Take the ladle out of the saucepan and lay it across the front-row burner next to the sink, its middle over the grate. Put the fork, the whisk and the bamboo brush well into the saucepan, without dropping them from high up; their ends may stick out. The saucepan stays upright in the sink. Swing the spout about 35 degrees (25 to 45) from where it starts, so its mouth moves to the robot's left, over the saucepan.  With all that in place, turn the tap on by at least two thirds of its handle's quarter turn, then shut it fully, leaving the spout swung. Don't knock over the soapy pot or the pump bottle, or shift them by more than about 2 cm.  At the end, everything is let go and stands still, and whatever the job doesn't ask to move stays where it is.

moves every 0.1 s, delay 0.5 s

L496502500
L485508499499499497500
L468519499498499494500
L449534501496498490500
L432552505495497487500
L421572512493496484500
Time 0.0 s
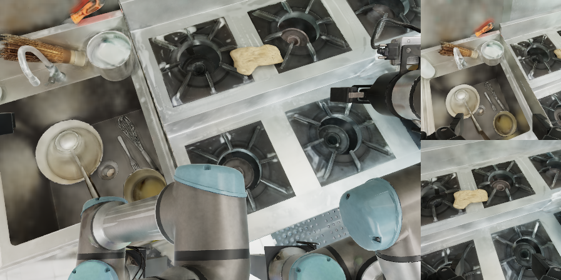C569 R577637329497586550600500504088 L416602297497587548600502502088

L417593520491495483500
L436578519492496486500
L441593526490495486500
L449608532489495486500
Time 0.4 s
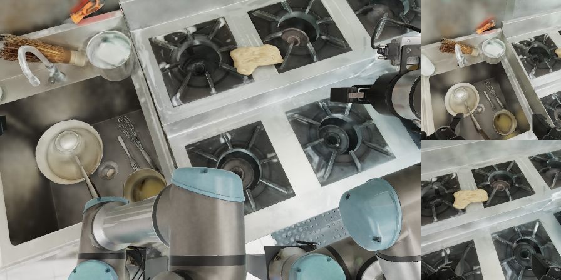C569 R577637329497586550600500504088 L407607297501588547600497503088

L463589527491496489500
L469604532489495488500
L480614534488495488500
L489625536486495488500
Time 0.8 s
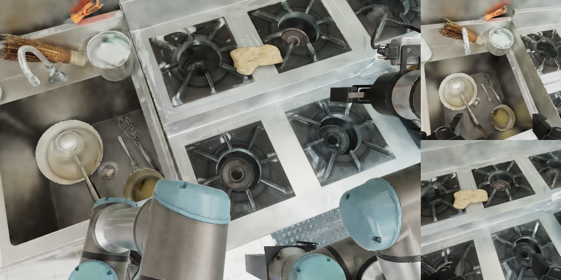C569 R577637329497586550600500504088 L389626301511590541599484507088

L495600528489496491500
L504599526488496492500
L511591522489497493500
L514583518490497494500
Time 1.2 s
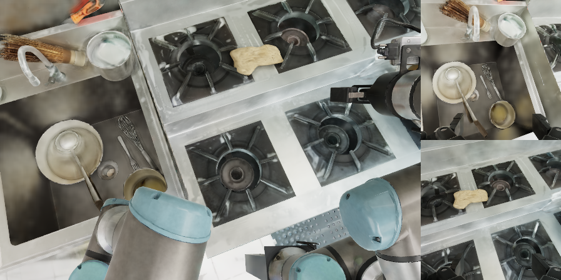C569 R577637329497586550600500504088 L379650308519592534596475513088

L514567514492498495500
L510545508494498497500
L507527505497499498500
L504514502
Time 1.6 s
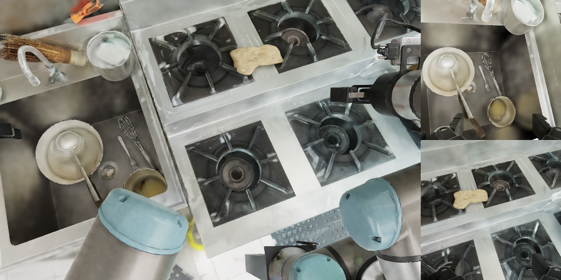C569 R577637329497586550600500504088 L378676315526593526593469519088

L502507501
L501504500
L500502500
hold
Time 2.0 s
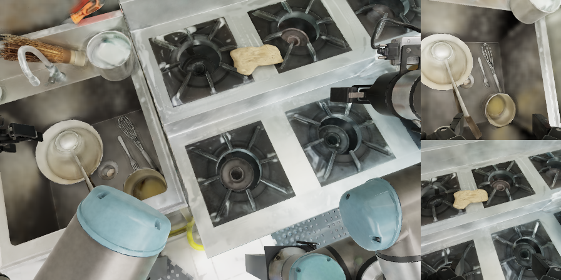C569 R577637329497586550600500504088 L381690318529594520592467523088

hold
hold
L498502501
L493509504499499501500
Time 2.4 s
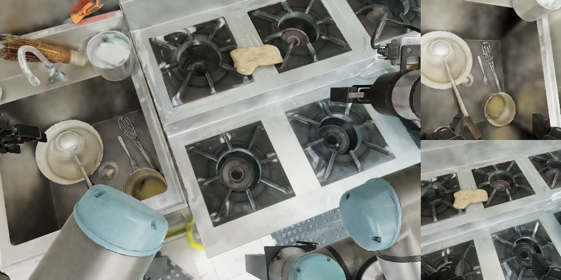C569 R577637329497586550600500504088 L381692318529594520591466523088

L485520509497498501500
L476534514496497502500
L467550519494496503500
L460565524493494504500
L456581528492493505500
L455595531491492506500
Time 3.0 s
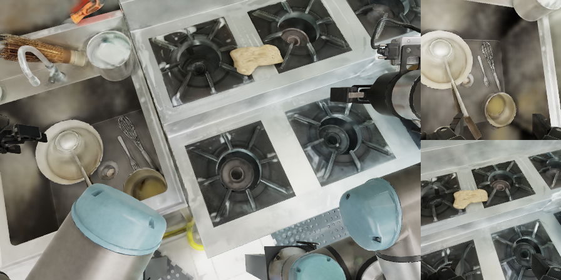C569 R577637329497586550600500504088 L380694319529594520591467524088

L457607532491491507500
L461617532491490508500
L468625530491489508500
L478597522493492507500
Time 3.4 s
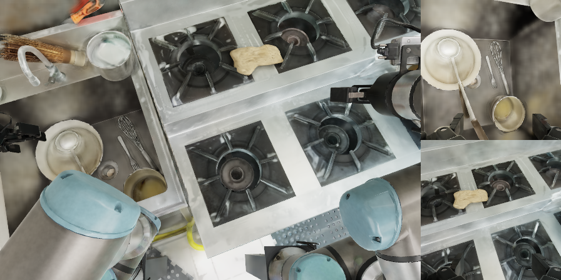C569 R577637329497586550600500504088 L372706324526595516591470529088

L485600518493491507500
L491603515494491507500
L496611513494490508500
L502616509494490509500
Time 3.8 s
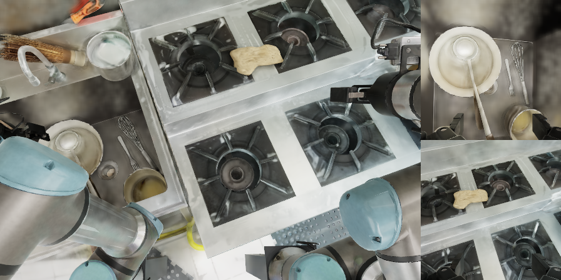C569 R577637329497586550600500504088 L362732332520598510590478538088

L507613505494490509500
L512606501495490509500
L515594497496491508500
L516580495497492507500
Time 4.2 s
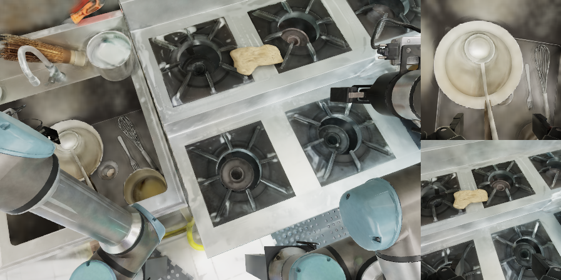C569 R577637329497586550600500504088 L358757336513599506588486545088

L514564494498494506500
L511546495498495504500
L507529496499497503500
L504517498
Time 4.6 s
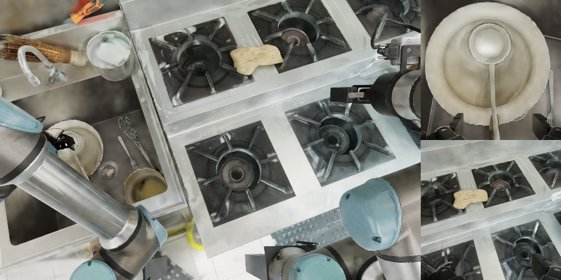C569 R577637329497586550600500504088 L359784338505600502585494553088

L502509499
L501504499
hold
hold
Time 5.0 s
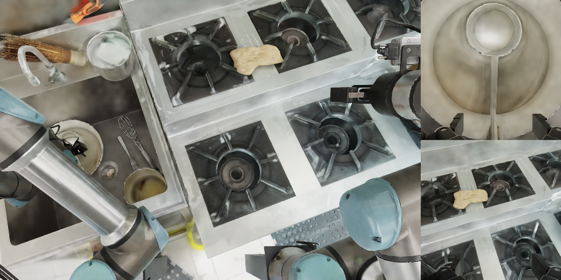C569 R577637329497586550600500504088 L363798336501600500582499557088

hold
hold
L497505501500501500460
L495511502500502500460
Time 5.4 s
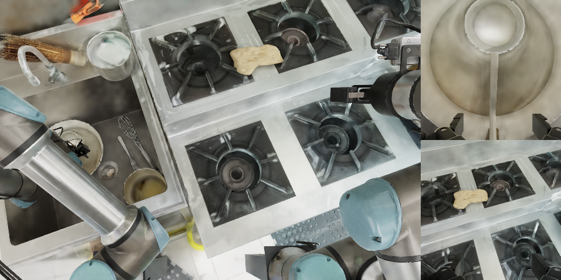C569 R577637329497586550600500504088 L363800336500600500581500558088

L493514502500502500460
L493518502
L495520502500501500471
L496521501500501500487
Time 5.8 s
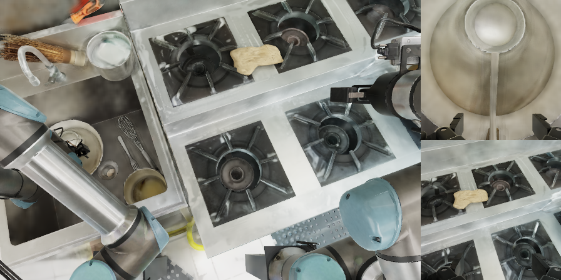C569 R577637329497586550600500504088 L363801336500600500581500558088

L498520501
L498519501
L498514501
L499512500
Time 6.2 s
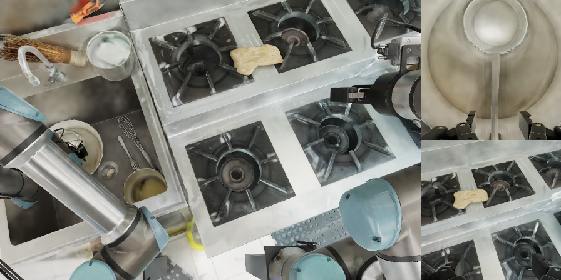C569 R577637329497586550600500504088 L362804336500600500582500557047

L499510500
L499507500500500500460
L499505500500500500460
L499503501500500500460
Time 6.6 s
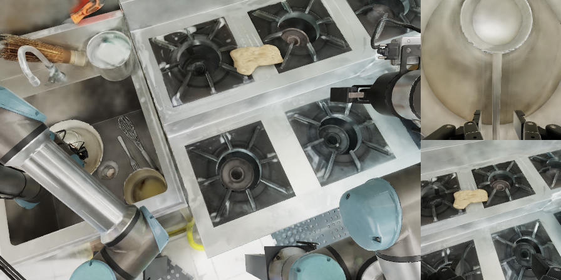C569 R577637329497586550600500504088 L362809336500600500583500556046

L498501501
L498500501500500500468
L499500501500500500483
L499500500500500500490
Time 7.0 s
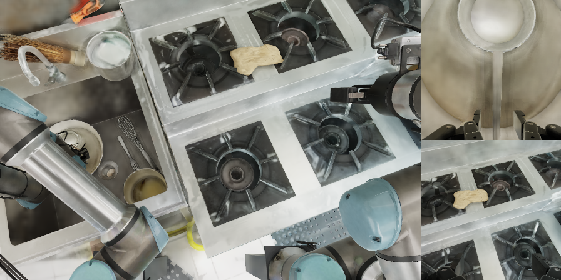C569 R577637329497586550600500504088 L362811336500600500583500556046

L499500500500500500490
L500500500500500500490
hold
hold
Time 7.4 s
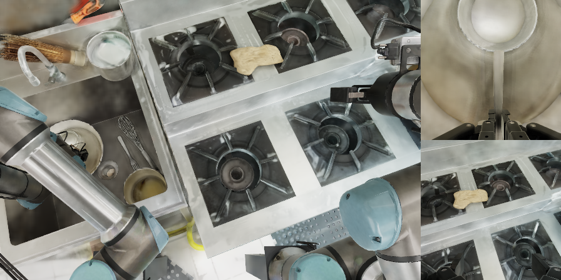C569 R577637329497586550600500504088 L362812336500600500583500556011

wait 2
L500494500
L499488501
L499482502
L498477503
L498475503
L498480503
L499485502
L499491502
L499495501
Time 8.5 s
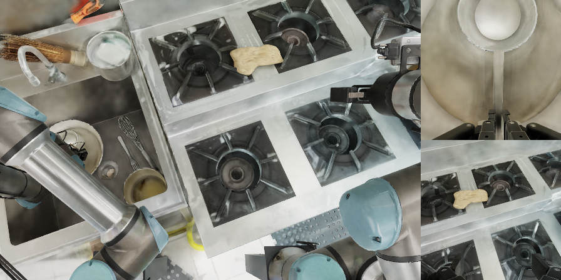C569 R577637329497586550600500504088 L361809336500600500583500556011

L499497501
L499498501
L500498501
hold
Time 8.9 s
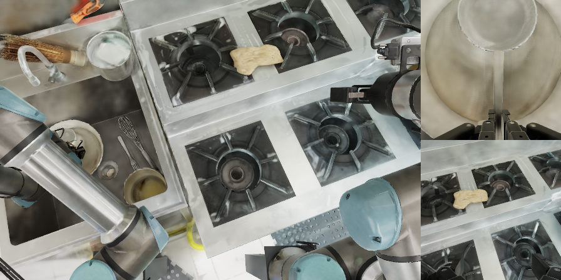C569 R577637329497586550600500504088 L361805337500600500583500556011

hold
hold
hold
hold
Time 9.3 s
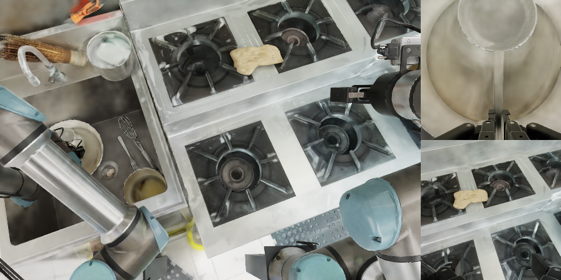C569 R577637329497586550600500504088 L361804337500600500583500556011

L501495501
L503479505500497500490
L508454511499493499490
L515426516499489498490
L525398517498486498490
L537376515498483498490
L533398510498486498490
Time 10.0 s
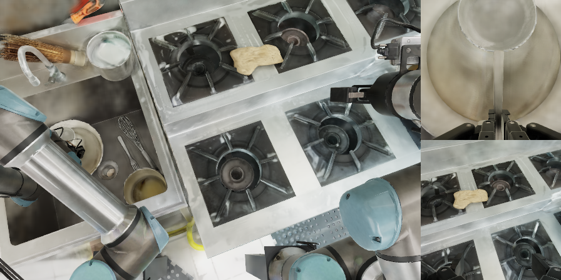C569 R577637329497586550600500504088 L361803337500600500583500557011

L544389503498485498490
L553384494498484498490
L545408493498487498490
L553402485498485498490
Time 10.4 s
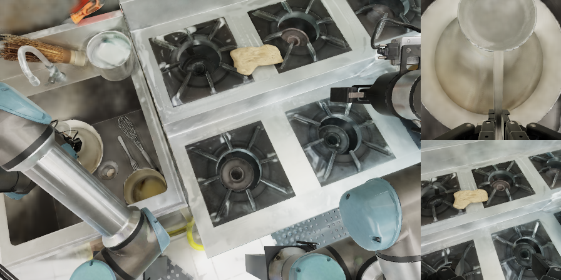C569 R577637329497586550600500504088 L365785341501600499577500564011

L558404478497485499490
L562406472497485499490
L559415470497486499490
L548435473498489499490
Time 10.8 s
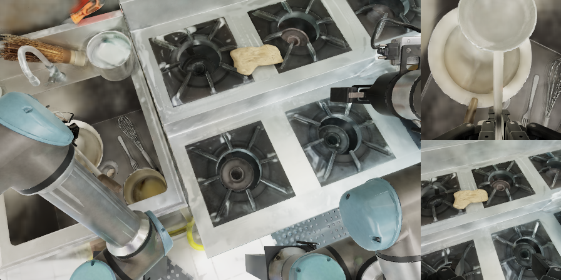C569 R577637329497586550600500504088 L375757342503600497568500573011

L532458481499493499490
L519476488499496500490
L510488494
L505495497
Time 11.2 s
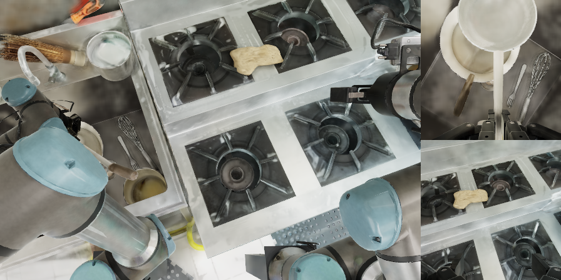C569 R577637329497586550600500504088 L389735337505600496559501581011

L502498498
hold
hold
hold
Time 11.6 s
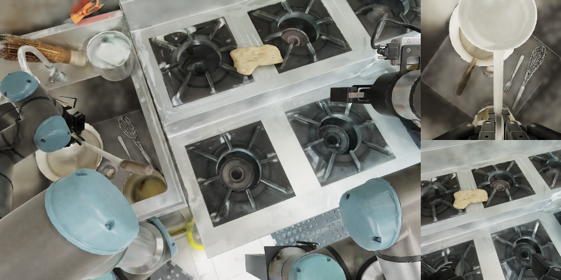C569 R577637329497586550600500504088 L396725333505600495554502584011

hold
L503498502
L513493506501500501490
L529485511502500503490
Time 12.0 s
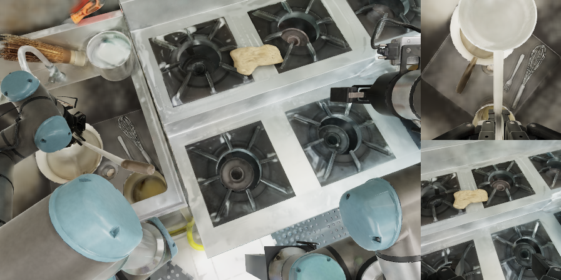C569 R577637329497586550600500504088 L397724332505600494553502585011

L548475517503501506490
L569465520505501508490
L590455520507501510490
L609446517509501511490
L589456511508501509490
L600451504510501508490
L610446494513501507490
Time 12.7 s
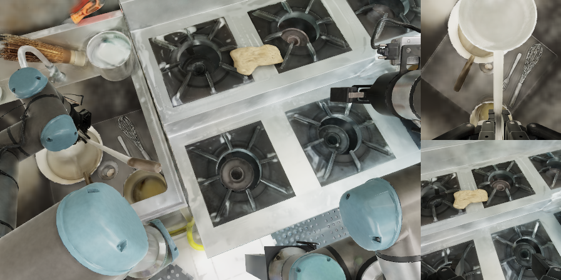C569 R577637329497586550600500504088 L405720335502600496554503584011

L625437483516501506490
L601449483514501504490
L607445472516501502490
L608442460517501500490
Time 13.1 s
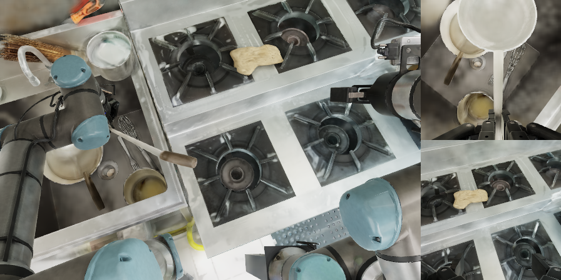C569 R577637329497586550600500504088 L428709339493600502554502584011

L585454466513500499490
L589449455515500497490
L587448446515501495490
L587445436516501493490
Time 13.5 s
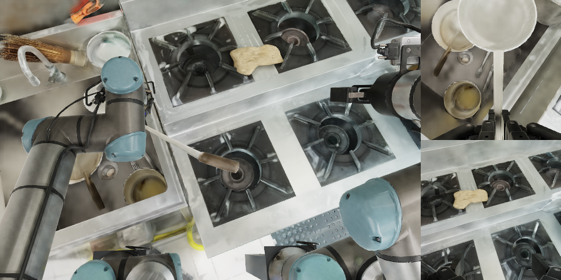C569 R577637329497586550600500504088 L455696336489598514555495583011

L582446431515501491490
L570451433513501491490
L555459441511501491490
L539469455508501493490
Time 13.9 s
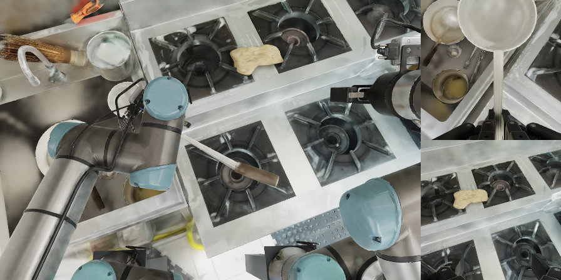C569 R577637329497586550600500504088 L477684327489596526555484582011

L524480471505501495490
L514488483503500497490
L507493492
L504496496
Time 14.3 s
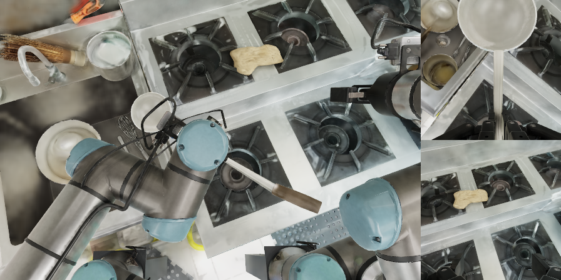C569 R577637329497586550600500504088 L497672311496593537554471579011

L502497499
L501498500
hold
hold
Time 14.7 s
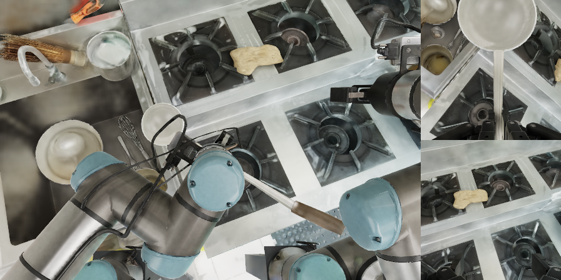C569 R577637329497586550600500504088 L502668304500591541554466577011

hold
hold
L502505503499501500490
L509517510498501502490
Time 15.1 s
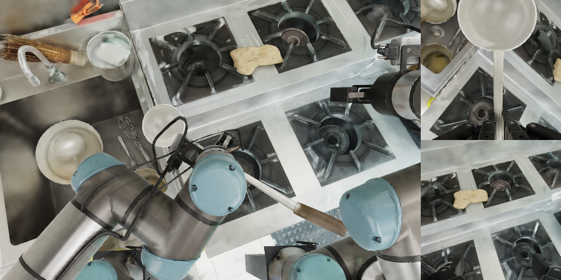C569 R577637329497586550600500504088 L503667303500591541553465577011

L519537521495502504490
L530562531492503507490
L539588537489505510490
L544611540488506512490
L535592530490505510490
L534605526489505510490
L531615520489505511490
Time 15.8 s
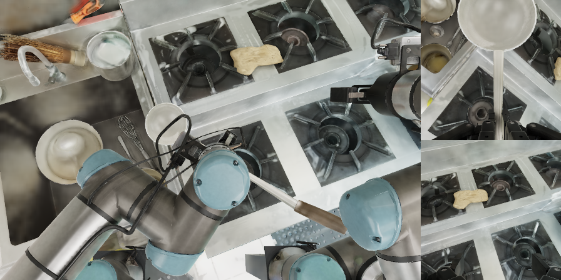C569 R577637329497586550600500504088 L506672306499592539554468577011

L528626515488505512490
L521602510491504509490
L516599504491504509490
L511587500492504508490
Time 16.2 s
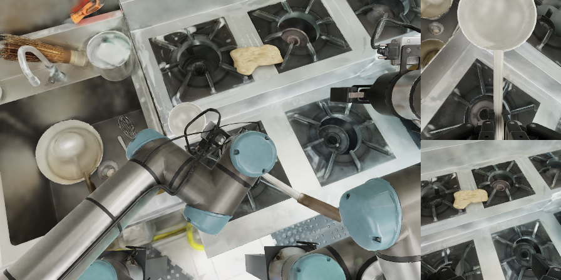C569 R577637329497586550600500504088 L515695315492595531560480577011

L508572498493503506490
L505551497495502504490
L503532498497501503490
L501517498
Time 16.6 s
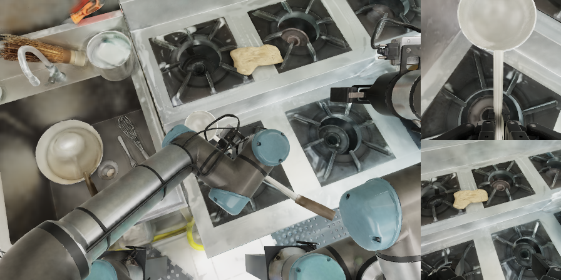C569 R577637329497586550600500504088 L521722319485596523564492576011

L501509499
L500505499
L500503500
hold
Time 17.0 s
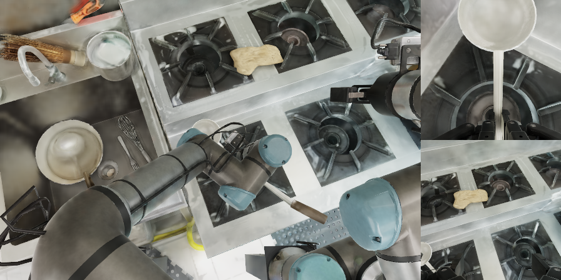C569 R577637329497586550600500504088 L523737319481596518566499575011

hold
hold
hold
hold
